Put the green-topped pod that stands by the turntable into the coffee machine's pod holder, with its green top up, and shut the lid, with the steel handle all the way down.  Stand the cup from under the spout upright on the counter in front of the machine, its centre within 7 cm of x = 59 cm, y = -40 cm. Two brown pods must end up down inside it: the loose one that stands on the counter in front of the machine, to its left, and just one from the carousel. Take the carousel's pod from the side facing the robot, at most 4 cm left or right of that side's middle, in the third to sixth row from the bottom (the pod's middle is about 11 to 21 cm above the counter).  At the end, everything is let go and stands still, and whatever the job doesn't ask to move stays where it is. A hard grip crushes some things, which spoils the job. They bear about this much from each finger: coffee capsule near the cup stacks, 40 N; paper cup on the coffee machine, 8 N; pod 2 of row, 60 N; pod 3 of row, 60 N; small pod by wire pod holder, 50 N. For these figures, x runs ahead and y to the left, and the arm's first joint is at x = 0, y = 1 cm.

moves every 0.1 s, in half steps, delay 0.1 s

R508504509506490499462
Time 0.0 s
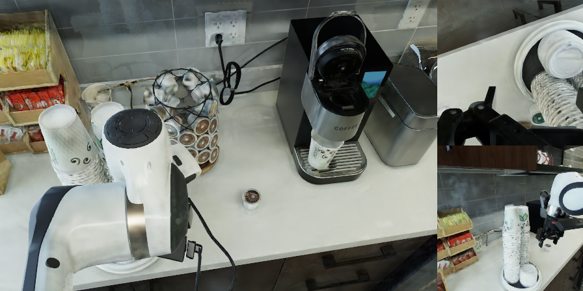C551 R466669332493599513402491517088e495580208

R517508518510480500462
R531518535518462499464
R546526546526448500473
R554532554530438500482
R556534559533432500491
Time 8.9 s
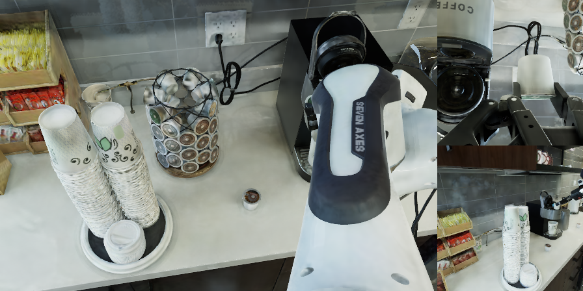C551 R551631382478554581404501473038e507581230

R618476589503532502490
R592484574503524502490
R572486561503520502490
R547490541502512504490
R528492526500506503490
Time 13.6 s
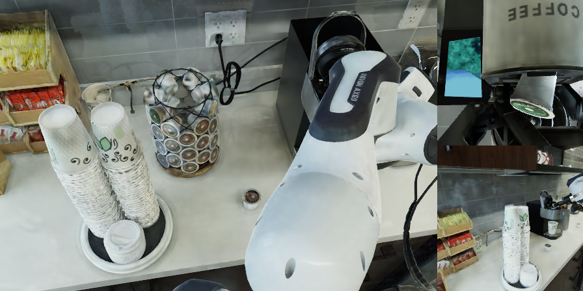C551 R572645406493550586400500492059e508593259

R498506496
R500504497
hold
hold
hold
R500494497500500500492
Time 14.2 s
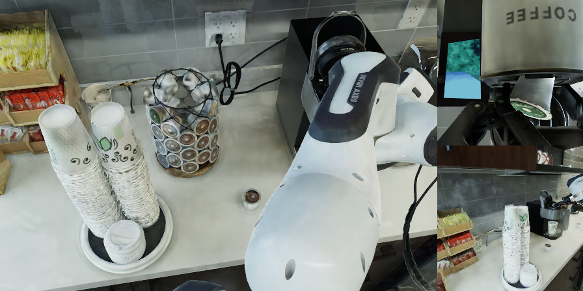C551 R571645405493551586400500491059e508592259

R502488494500500500492
R502482491502500501494
R502480491
R501486493
R499492494
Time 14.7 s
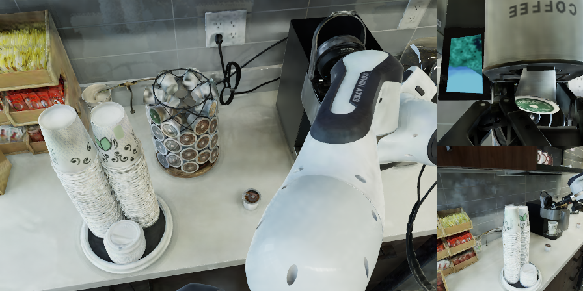C551 R572643404493550586400501491051e508592257

R497498498499500502480
R497500500499500502480
R499500502499500502483
R500500500499502502491
hold
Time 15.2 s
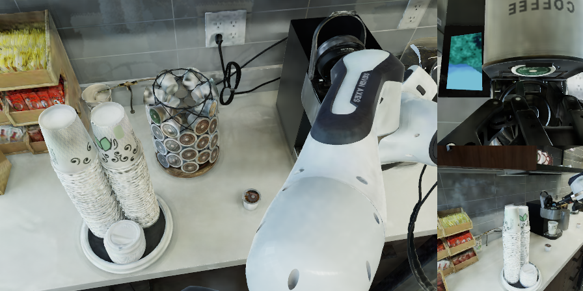C551 R572642404493550586400501491031e508591257

hold
hold
hold
hold
hold
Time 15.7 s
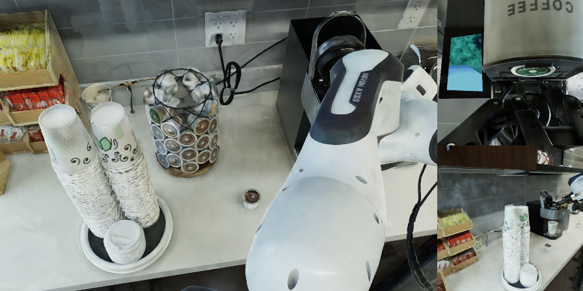C551 R572642403493551586400500492031e508591257

hold
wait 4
R501484498
R501468496
R494450485502500501474
R487436475502500501474
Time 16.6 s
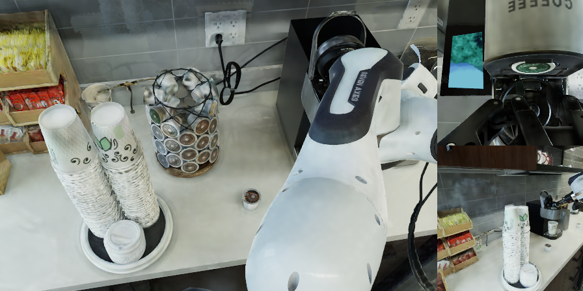C551 R572640403493551586400500492030e507590256

R454428477499510502477
R424428481496522502486
R405442495495530504495
R397458506495532504500
R409476510495534504500
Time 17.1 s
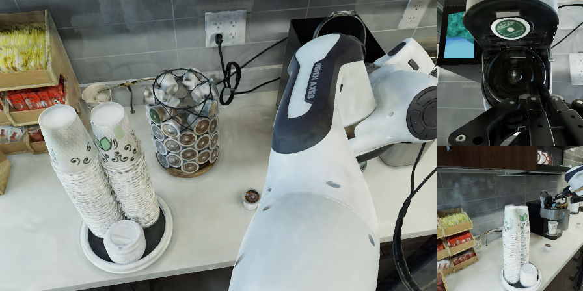C551 R563627401503553585400501504005e504586248

R423486511495534504500
R438490518496534505495
R462496513498524503514
R467492520500524503500
R471490534502528501500
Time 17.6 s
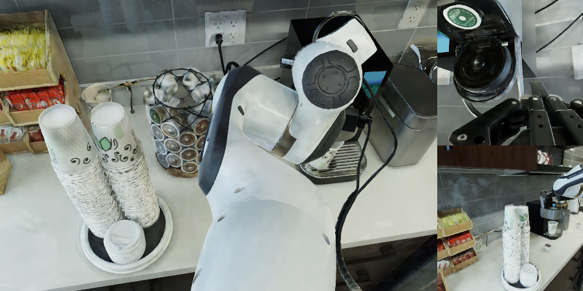C551 R547622405519555581403501522007e499585245

R466484547502534501494
R464482576505540496486
R467476601508546493487
R478474620509546489500
R485472630511546486500
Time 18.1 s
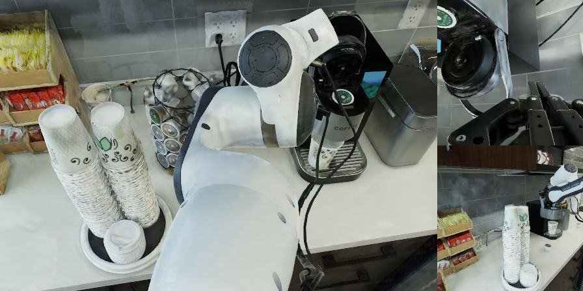C551 R539620412533553578409496541005e493588251

R497476622509540485500
R505482611507534485500
R519490596504524488495
R531496585502516491514
R535504573499510494500
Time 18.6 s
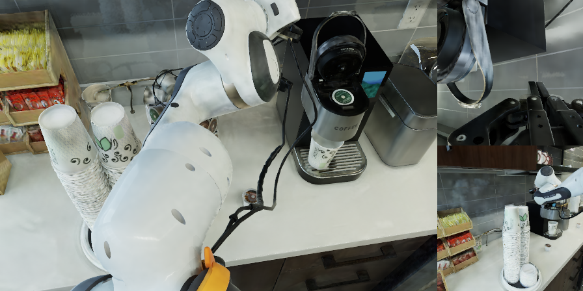C551 R537616429551546573418498558003e483601269

R531510565497506498500
R519514550497502500494
R506516538496500502486
R499518527493500502487
R495520519493500502500
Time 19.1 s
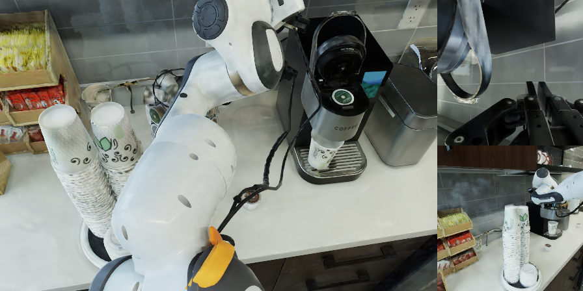C551 R542614436555543572421499561007e485608277

R495520516493500502500
R496522515493498502500
R496516515493498502500
R497506513
R497498508
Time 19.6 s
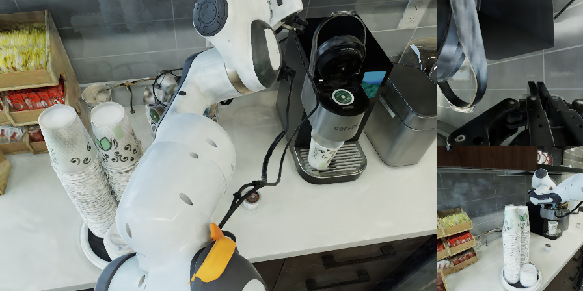C551 R542617437554546571421500561006e486610279

R498494503
R497494500
R497498498
hold
hold
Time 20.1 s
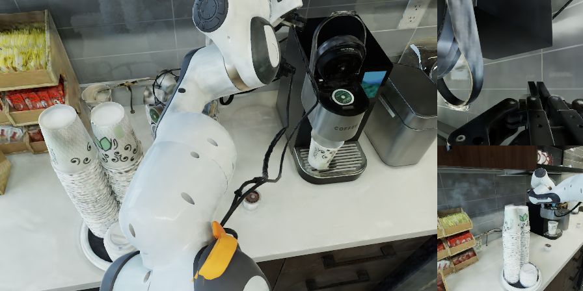C551 R542616439554546571420500560006e487612280

R500502497
R500502497
R500502497
R500502497
R500502497
R500502497
R521502499
R542504502
R563504503
R575498508
R571492500
R561490489
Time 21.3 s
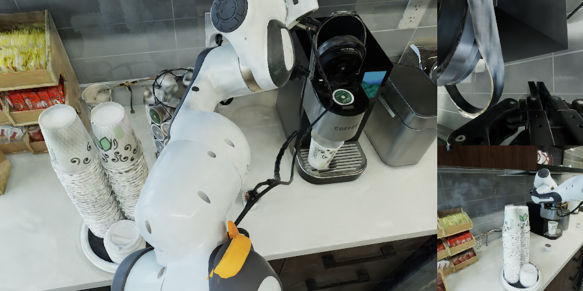C551 R551618438554548569421500561006e490612281

R544490473
R530492455
R530498422498498503495
R534502395494500505514
R537512374488496506500
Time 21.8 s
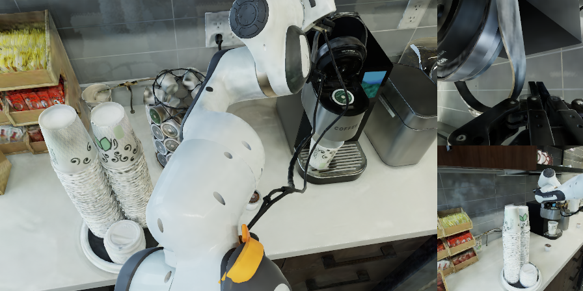C551 R556617434553546571420499560004e492608278

R534526365484490508500
R535542360484480508494
R532550361484474508486
R520560366487466507486
R507564374487460507495
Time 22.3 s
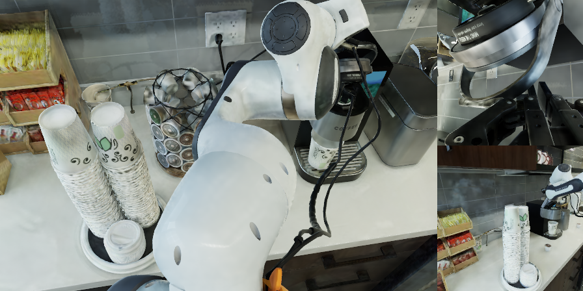C551 R562618416546553571416501554008e494594262

R503566386491458508500
R505562395495460506500
R510558412498464503500
R515556425500468500495
R519556439501474498514
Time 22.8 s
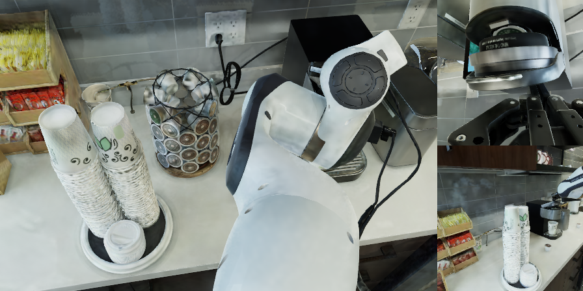C551 R564629400525560576405499531004e502586247

R528558448501478498500
R532554456501482498500
R532552462500486497494
R523538470498492499487
R518526476497496500488
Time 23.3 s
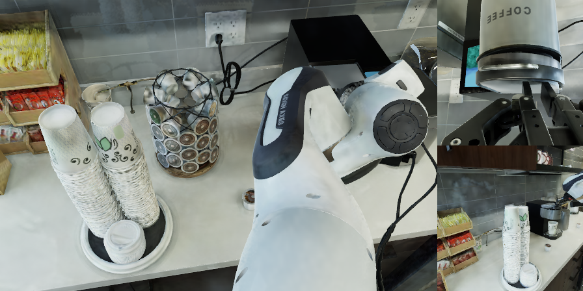C551 R567637394514558580401500517013e504585244

R515518481
R512516481
R513516483
R515516481
R513514483
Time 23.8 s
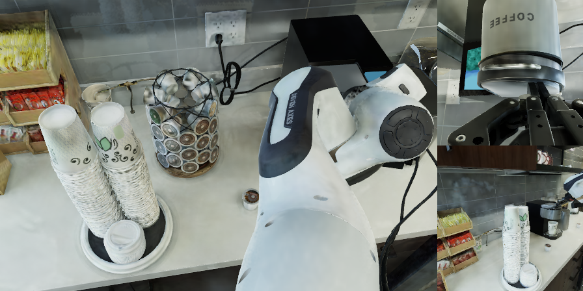C551 R567638393512558580401500515005e505585244

R512512484
R509512489
R503512492
R501512493
R501512493
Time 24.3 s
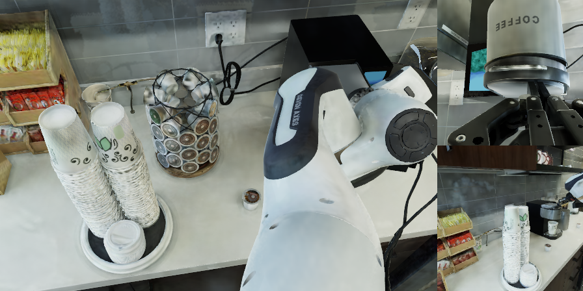C551 R569638392512558580401500516005e505584243

R501512493
R501512493
R501512493
R501512493
R501512493
R501512493
R501512493
R501492493
R501472493
R504464472
R508456453
R519474424500494500540
R526496401500486500540
R534542395503472500540
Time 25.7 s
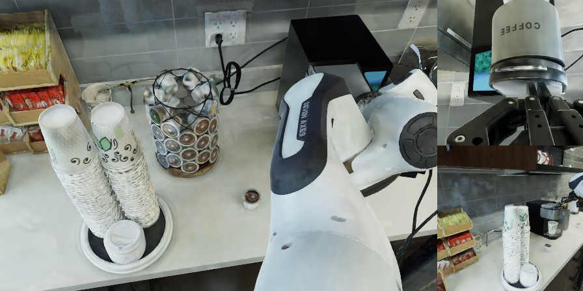C551 R570637385510560579401500513012e506583238

R536578399504460501540
R530610435516460499540
R528626471524464498540
R520634520534476499540
R518644555537484498538
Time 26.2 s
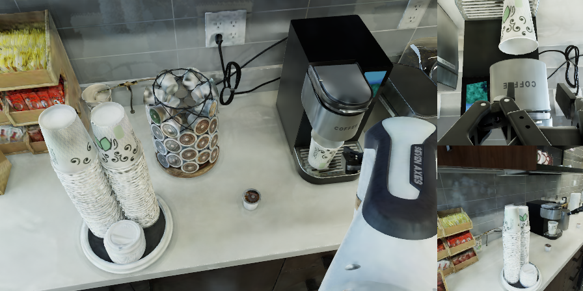C551 R573656369488554584401496489054e509582234

R521642574536490495530
R524640580534492496521
R529620573529492495512
R532602570525494497500
R531574562518496496500
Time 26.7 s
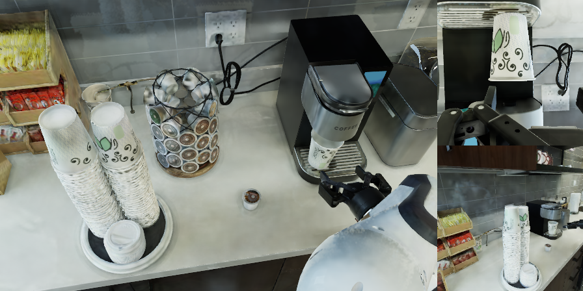C551 R571682376480532593402497480088e513590253

R528554555514496495500
R524530544508498496500
R522512537
R520502530
R518496526
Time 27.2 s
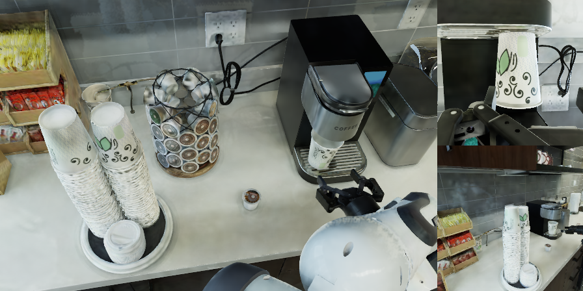C551 R573691380478524595403498478088e517597263

R517498523
R516500522
R514504518
R510506513
R507506508
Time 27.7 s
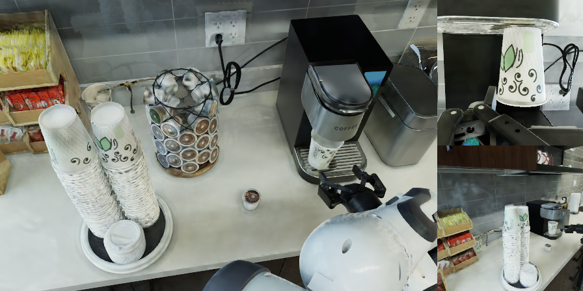C551 R574690383478523595403500477088e517598264

R505504504
hold
hold
hold
hold
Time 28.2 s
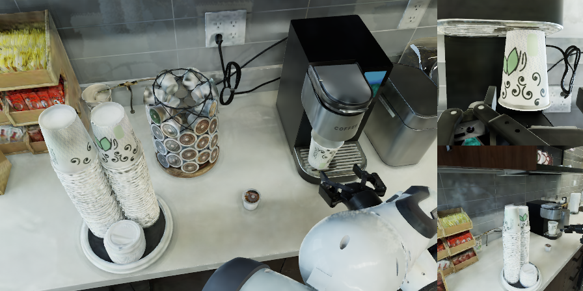C551 R575691384478524595403500477088e517599265

hold
R497498498
R497498498
R497496498
R494502521
R491508541
R488516561
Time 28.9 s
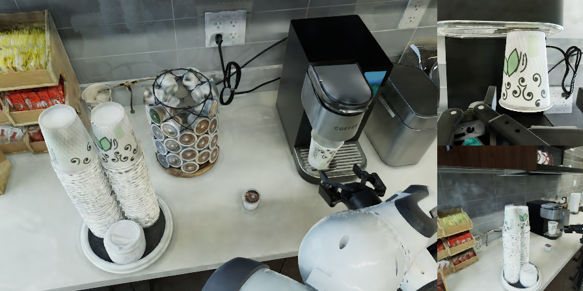C551 R575691384478524595402499478088e517600266

R488526574
R491532577
R492534575
R495534572
R493532571
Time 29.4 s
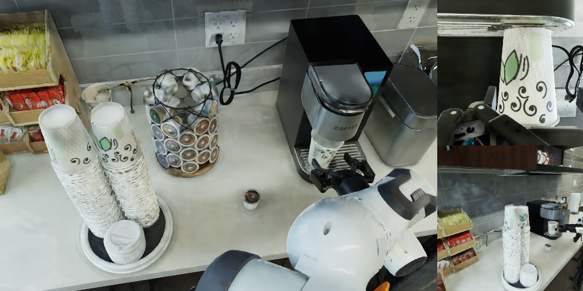C551 R571693396478524595402499478088e517604271

R495528565
R495526559
R498522542
R502518527
R503516515
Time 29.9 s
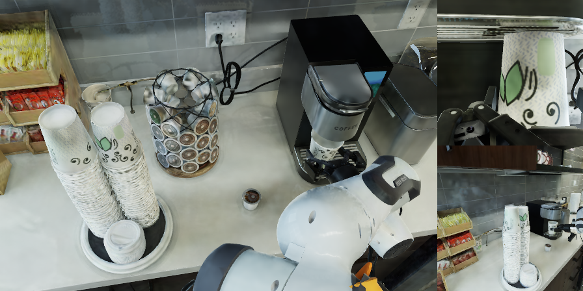C551 R570696405478524595402499478088e517610276

R503512510
R502510507
R502508504
R502504501
hold
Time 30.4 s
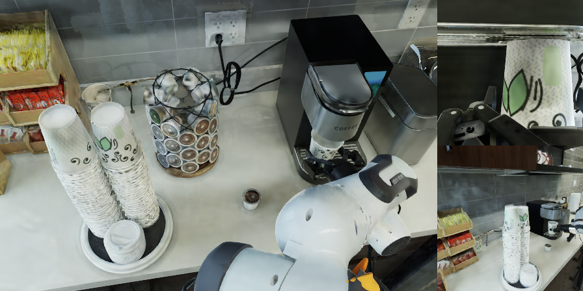C551 R570697406478524595402499478088e517611277

hold
hold
hold
hold
hold
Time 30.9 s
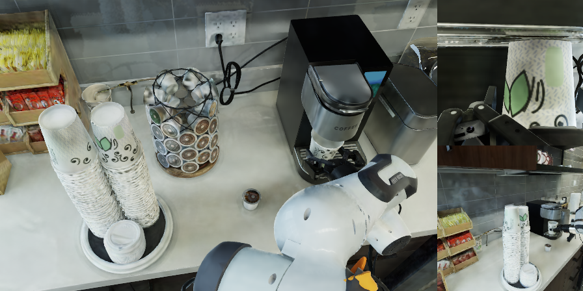C551 R570697406479525595402500478088e517612278

hold
hold
hold
R497500498500500500491
R497500498500500500491
R497500498500500500493
R500500497
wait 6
R500480497
R499464494
R500450490
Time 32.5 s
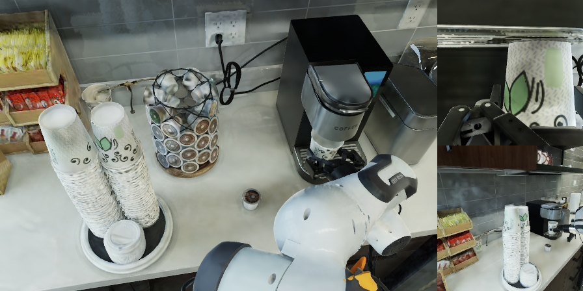C551 R571697406479525595402500478079e516611277

R498440486
R503454457
R506470431
R514486404
R517492387
